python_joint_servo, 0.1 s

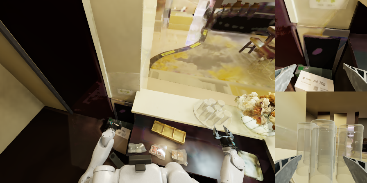R joints 31 37 -32 -75 80 -16 46, 316 -659 336, 99 -1 14, -1 -100 1, 72. L joints 96 -56 -83 -127 -52 52 29, 464 198 166, 82 -11 -55, -13 -99 1, 83. Camera -47 29 1228, 64 -4 -76, -4 -100 2
right.servo_j([0.537, 0.648, -0.554, -1.315, 1.395, -0.278, 0.802])
right.gripper.move(0.072)
left.servo_j([1.674, -0.983, -1.441, -2.213, -0.905, 0.902, 0.507])
left.gripper.move(0.083)

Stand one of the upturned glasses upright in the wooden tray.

right.servo_j([0.609, 0.558, -0.658, -1.269, 1.408, -0.306, 0.744])
right.gripper.move(0.071)
